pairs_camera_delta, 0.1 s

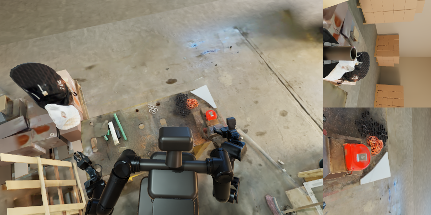R 414 123 1307, -14 -38 91, 98 -20 7, 107. L -604 339 1341, -74 -54 41, 67 -64 37, 20. Camera 1430, -2 -49 -87

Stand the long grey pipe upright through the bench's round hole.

L: position x=-6 y=-6 z=-14 rotation rx=+0.4 ry=+0.6 rz=-0.3 grip=-20
